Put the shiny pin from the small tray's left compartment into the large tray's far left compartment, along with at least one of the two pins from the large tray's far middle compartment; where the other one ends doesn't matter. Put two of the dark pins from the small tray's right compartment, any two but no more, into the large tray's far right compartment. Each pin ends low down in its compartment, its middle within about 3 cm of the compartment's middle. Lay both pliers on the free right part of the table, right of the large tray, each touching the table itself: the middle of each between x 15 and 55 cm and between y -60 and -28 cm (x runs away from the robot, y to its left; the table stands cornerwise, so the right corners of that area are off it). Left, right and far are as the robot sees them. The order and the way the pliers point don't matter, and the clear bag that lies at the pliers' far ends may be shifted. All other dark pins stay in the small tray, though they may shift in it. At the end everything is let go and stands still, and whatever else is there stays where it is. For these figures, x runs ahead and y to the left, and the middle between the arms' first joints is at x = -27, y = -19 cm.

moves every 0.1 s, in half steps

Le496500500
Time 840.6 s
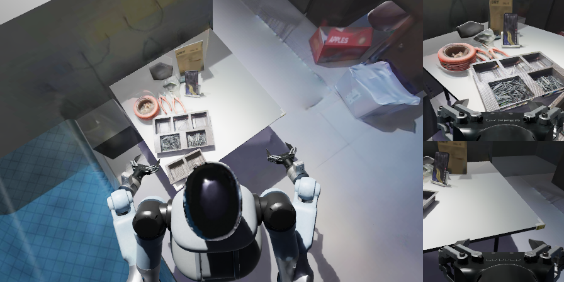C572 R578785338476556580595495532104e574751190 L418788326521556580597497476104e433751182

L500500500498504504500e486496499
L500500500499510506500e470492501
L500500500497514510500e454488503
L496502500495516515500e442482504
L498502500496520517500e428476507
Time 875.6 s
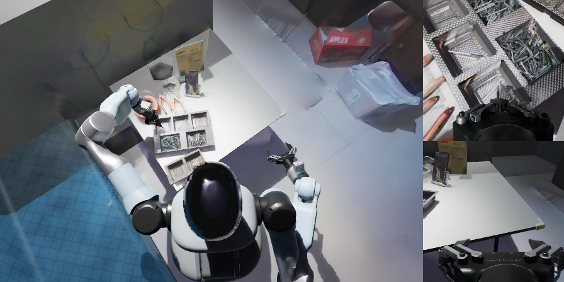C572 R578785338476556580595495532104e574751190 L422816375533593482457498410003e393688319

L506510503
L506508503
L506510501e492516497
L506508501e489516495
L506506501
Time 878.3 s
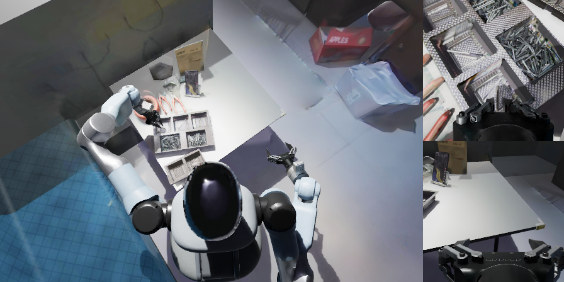C572 R578785338476556580595495532104e574751190 L422818376533593482455499411016e393691319

L484440522513510509500
L494450525522518516500
L519462526520522518540
L527472531520522520540e514464501
L538480536520524520540e521472506
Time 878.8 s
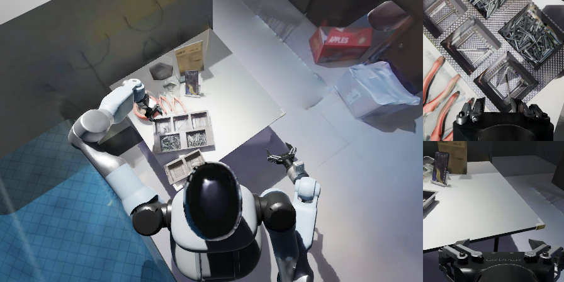C572 R578785338476556580595495532104e574751190 L421806385515599496441505420052e394678317

L544484538520524516524
L546492538520522518513
L542496534520522520500
L543498532520524520500
L541500532520522518500
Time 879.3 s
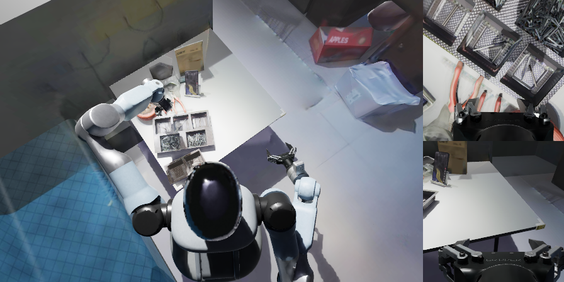C572 R578785338476556580595495532104e574751190 L431804396498599514425508435070e403672322

L540504534520522518500
L538504534520522520500
L538508534520522520500
L536514535520522520500
L520514514509514511500
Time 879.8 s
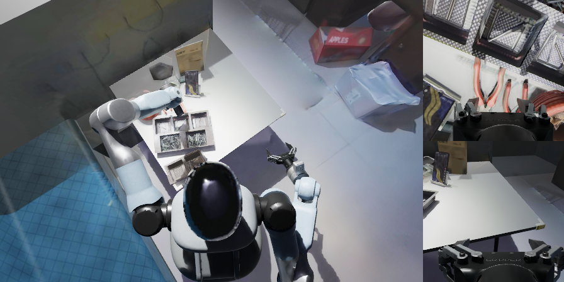C572 R578785338476556580595495532104e574751190 L440804406486593534413505450070e413671327

L515516511507512509500
L509516525513512513500
L518520518511512511500e514526515
L507520511507510509500e501528510
L505520510505506506500
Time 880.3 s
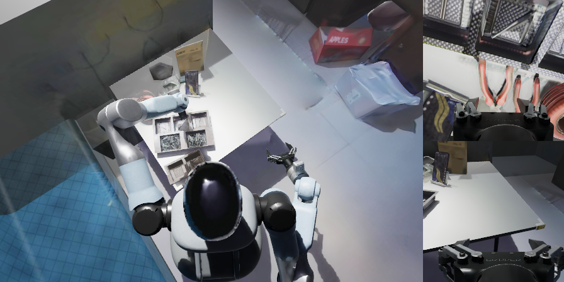C572 R578785338476556580595495532104e574751190 L443808411482588544408501460070e418676330

L501516510504504504500
L503510508
L498510504
L499510506e488522501
L498512504e486524501
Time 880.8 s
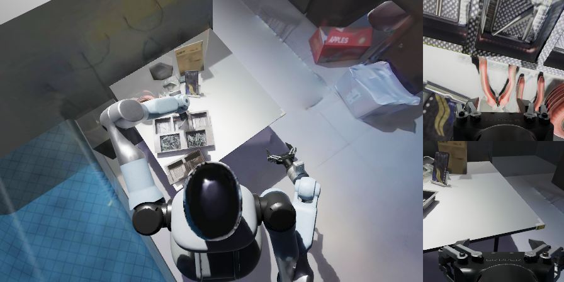C572 R578785338476556580595495532104e574751190 L443810413481587546407500462070e418679331

L498514502
L496512504
L498506502
hold
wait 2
L501510510500502502500
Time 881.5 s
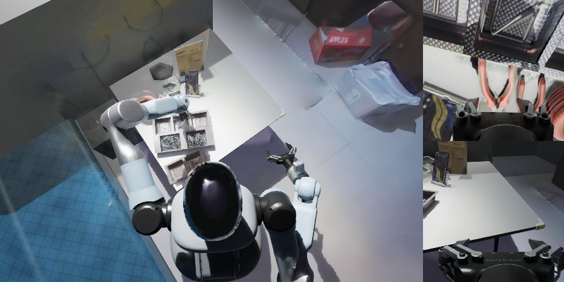C572 R578785338476556580595495532104e574751190 L443812414481587546408500462070e417681331

L500518516500504502500
L499518514
L495516511
L497514508e488522499
L497512506e484524498
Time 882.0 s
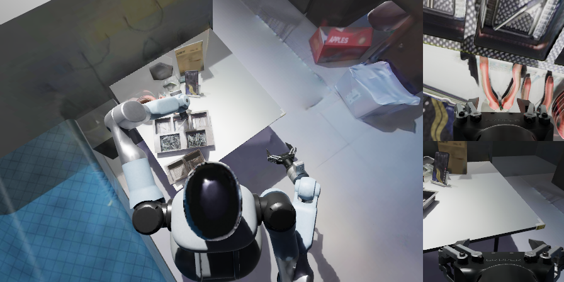C572 R578785338476556580595495532104e574751190 L443816417482587546407499464070e418686332

L494512505
L494512505
L494512505
L496510504
L498506504500502500460
